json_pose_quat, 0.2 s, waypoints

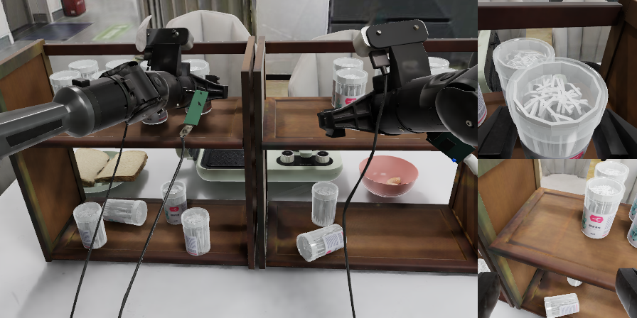R 303 -144 356, 84 31 -44, 35 -94 1, 83. L 463 106 330, 92 -20 -33, -21 -98 2, 49. Camera -249 -31 604, 86 8 -50, 7 -100 -3
{"right": {"position": [0.303, -0.144, 0.356], "rotation": [0.090, -0.835, -0.152, -0.522], "gripper": 0.083}, "left": {"position": [0.463, 0.106, 0.330], "rotation": [0.066, 0.811, -0.080, 0.576], "gripper": 0.049}}

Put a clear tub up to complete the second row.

{"right": {"gripper": 0.084}, "left": {"position": [0.465, 0.111, 0.330], "rotation": [0.051, 0.816, -0.072, 0.572], "gripper": 0.038}}
